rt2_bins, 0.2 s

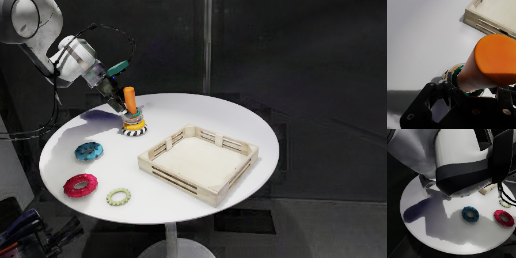R 655 349 88, 39 -50 -78, -75 -66 4, 65. Camera 179 -485 531, 61 62 -49, 71 -70 0

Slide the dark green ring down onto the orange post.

0 128 128 127 128 129 127 185
